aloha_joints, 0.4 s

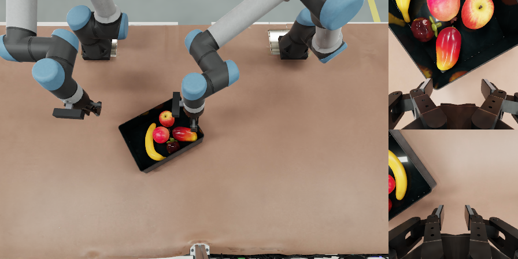R joints -183 -92 113 -111 -89 1, 459 -413 239, 0 1 -100, -8 -100 -1, 32. L joints -240 -57 77 -110 -89 32, 467 -10 175, 1 2 -100, -100 4 -1, 74. Camera 808 -20 1087, -31 1 -95, 1 100 1
[-4.192, -0.995, 1.348, -1.919, -1.554, 0.557, 0.87, -3.192, -1.605, 1.964, -1.931, -1.554, 0.024, 0.38]

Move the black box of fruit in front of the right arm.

[-4.172, -1.065, 1.399, -1.897, -1.561, 0.576, 0.87, -3.015, -1.232, 1.755, -2.083, -1.531, -0.337, 0.38]
